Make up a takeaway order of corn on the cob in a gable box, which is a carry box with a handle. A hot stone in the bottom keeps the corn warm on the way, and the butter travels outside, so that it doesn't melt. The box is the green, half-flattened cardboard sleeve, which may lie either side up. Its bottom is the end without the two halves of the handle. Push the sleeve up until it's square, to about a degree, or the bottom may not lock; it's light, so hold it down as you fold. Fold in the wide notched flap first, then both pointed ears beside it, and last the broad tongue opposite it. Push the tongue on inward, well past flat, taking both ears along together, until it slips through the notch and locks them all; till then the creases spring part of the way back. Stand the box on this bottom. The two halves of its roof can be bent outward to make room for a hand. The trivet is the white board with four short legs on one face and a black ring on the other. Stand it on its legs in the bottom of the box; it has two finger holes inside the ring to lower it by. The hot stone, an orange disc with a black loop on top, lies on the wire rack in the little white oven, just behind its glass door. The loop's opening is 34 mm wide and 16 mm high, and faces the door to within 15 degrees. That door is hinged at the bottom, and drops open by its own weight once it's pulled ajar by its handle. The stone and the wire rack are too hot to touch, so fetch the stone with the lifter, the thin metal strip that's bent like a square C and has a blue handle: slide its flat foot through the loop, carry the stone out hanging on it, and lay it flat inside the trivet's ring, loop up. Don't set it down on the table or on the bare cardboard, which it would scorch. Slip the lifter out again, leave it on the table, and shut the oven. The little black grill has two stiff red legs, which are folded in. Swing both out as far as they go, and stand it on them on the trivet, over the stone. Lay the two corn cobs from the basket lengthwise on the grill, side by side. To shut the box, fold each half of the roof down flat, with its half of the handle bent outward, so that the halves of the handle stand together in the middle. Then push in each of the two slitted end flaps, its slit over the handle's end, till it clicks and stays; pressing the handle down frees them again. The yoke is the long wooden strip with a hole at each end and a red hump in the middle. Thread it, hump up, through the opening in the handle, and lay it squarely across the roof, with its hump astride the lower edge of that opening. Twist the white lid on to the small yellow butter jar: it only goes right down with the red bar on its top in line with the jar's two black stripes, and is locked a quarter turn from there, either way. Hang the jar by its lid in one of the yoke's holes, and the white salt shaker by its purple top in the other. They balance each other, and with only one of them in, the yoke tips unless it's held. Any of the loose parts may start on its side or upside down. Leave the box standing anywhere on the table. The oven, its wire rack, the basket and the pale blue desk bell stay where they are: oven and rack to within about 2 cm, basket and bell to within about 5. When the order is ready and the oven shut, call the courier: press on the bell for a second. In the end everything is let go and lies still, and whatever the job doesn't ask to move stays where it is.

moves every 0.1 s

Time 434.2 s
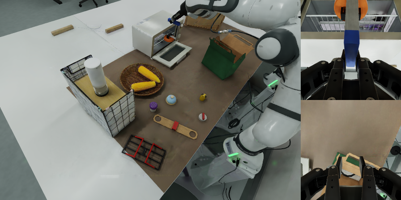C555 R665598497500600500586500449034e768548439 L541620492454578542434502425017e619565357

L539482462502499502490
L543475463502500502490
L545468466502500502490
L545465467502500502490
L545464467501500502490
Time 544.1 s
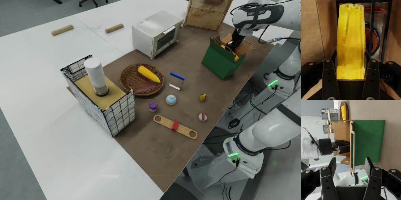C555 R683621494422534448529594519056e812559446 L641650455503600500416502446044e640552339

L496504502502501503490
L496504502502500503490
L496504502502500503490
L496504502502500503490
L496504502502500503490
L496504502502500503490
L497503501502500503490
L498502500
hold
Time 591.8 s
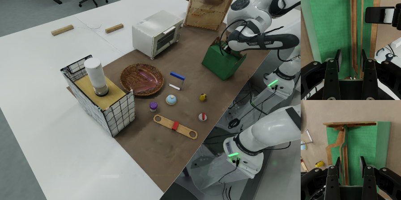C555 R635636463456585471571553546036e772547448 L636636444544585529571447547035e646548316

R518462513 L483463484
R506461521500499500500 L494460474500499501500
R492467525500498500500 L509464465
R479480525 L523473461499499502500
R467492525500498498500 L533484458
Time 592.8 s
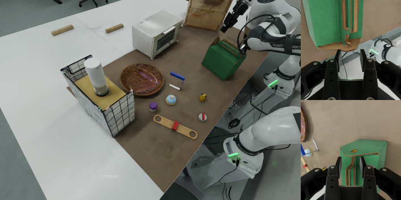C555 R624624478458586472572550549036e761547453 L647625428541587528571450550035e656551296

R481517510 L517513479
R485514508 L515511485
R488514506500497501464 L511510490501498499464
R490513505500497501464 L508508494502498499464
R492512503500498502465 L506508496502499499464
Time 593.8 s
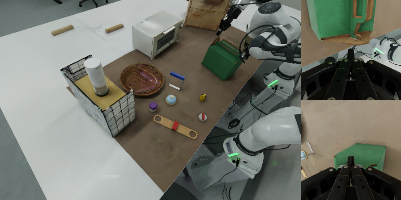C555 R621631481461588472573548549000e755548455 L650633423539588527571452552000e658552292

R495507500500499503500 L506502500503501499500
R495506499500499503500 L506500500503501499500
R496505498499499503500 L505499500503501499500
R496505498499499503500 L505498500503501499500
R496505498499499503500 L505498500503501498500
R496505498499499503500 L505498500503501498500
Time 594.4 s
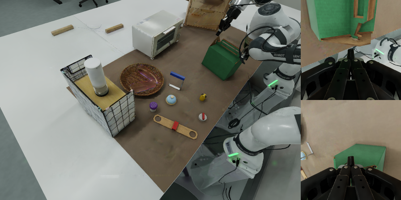C555 R620632481461588472573548549000e754548455 L650634423539588527571452552000e658552292

R496505498499499503500 L505498500503502499500
R496504498500499503500 L505498500502502499500
R497503499 L505498500502502499500
R498501498 L505498500502502499500
R499500498 L505498500502502499500
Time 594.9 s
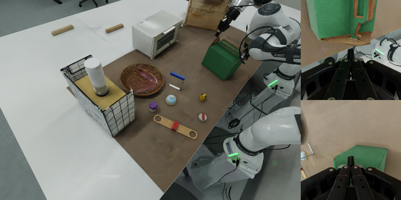C555 R620633481459587472571549550000e754548456 L650634423539588527571452552000e658552292

R499499498 L505498500502502499500
L505498500502501499500
L503498499
L502499499
hold
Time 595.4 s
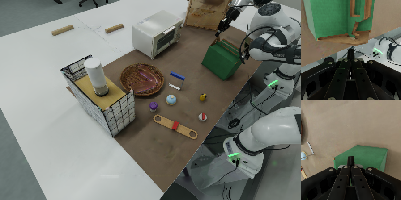C555 R619633481459587472571550550000e754548456 L651634424540587528571451551000e658552292

hold
hold
hold
hold
hold
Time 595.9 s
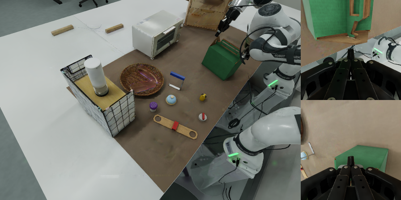C555 R619633480459587471571550550000e754548456 L652633423540587528571451551000e658553292

hold
hold
hold
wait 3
R504500495 L496500505
R507500490 L492500510
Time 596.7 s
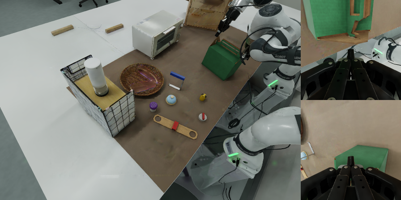C555 R619633480459587471571550550000e754548455 L651633423540587529571451551000e659553291

R510500487 L490501514
R511500485 L488502516
R511501486 L487503518
R510502487 L487503518
R509503488 L488504517
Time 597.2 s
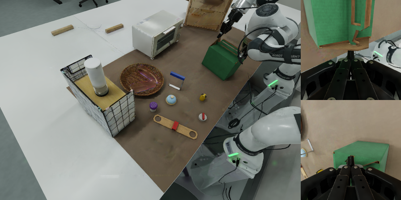C555 R622634476459586471570550551000e757548454 L649634426539587530571451551000e657552294

R509504488 L489504516
R507504490 L490504515
R506504491 L490504513
R504502493 L491502511
R502501495 L492501509
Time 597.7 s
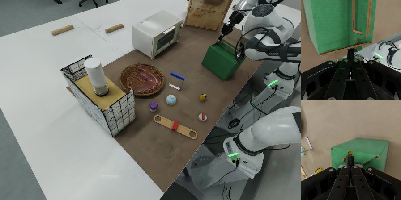C555 R624635474458586471570550551000e759547453 L648636429540587529571451551000e656551298

R502501495 L493500508
R502501495 L493499507
R501501495 L493499507
R501501495 L494500506
R501501495 L495500504
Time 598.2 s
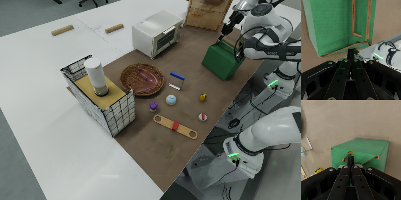C555 R624635474458586472570550550000e759547453 L647636430540587529570450551000e656550299

R501501495 L495500503
R502492505 L495491493
R503483515 L494482484
R504475525 L493474474
R505469532 L493468465
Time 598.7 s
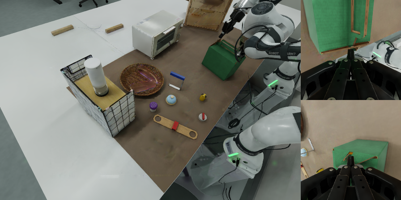C555 R625632477457586472570552549000e760547453 L646632428541586530570449550000e656551297

R504475527 L494475470
R503485520500499497500 L495485476
R502494512501498497500 L496496483
R502498508501498497500 L497502486497500501500
R501499508502498497500 L496503488496500501500
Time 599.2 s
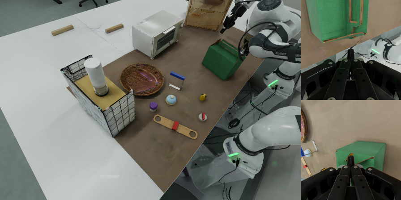C555 R625627480456585471570553548000e761547454 L646626424541586531570448549000e659553291

R501499508502498497500 L496503489496500501500
R501499508502498497500 L496502490497500501500
R501499508502498497500 L496501490497500501500
R501499508502498497500 L496501490497500501500
R500499508501499498500 L496501490497500501500
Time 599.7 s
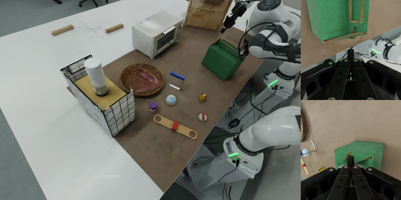C555 R626627481458586471570551550000e761547454 L646627424541586531570448549000e659553291

R499500507 L496501490497500501500
R498501505 L496501490497500501500
R498501502 L497501491497500501500
R498501502 L498500494
R499501501 L499500496
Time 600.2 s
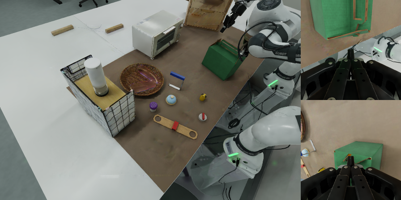C555 R626626482458586471570551550000e761547454 L645627421541587529572450549000e659553290

R499501501 L500500498
R499501501
R499501501
R499501501
R499501501
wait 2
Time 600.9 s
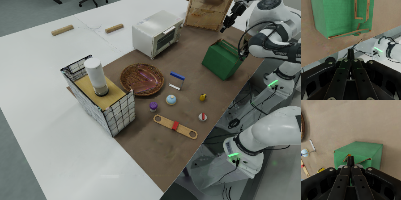C555 R626627482459586471571550550000e760547454 L645627421540587529571450550000e659553290

hold
hold
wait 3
R513484507 L488484491
R526467514500499499500 L475467483500499500500
R539469514500497500500 L463471477499497501500
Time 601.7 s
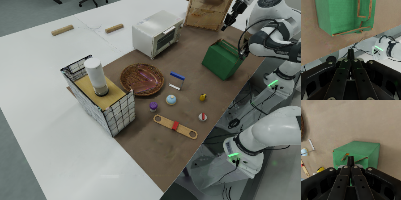C555 R628623485460587471571549550000e762547454 L641623418540587528571451551000e660554289

R548476509500496501500 L458481475498496502500
R552489501500495501500 L459496474497496502500
R554502496501493502500 L462507475497496502500
R555509493501492502500 L463514476497496503500
R556512492501492502500 L463518476497497503500
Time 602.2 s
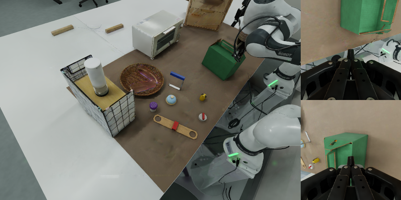C555 R645619488463587468569549553000e773547451 L625622408535590526568456558000e662555286

R543509492501494502500 L475514482498499502500
R543509492501494503500 L474513482499499502500
R545509492501493503500 L472514481499499503500
R551511493501492502500 L466516477498499503500
R541508494501494503500 L474512482
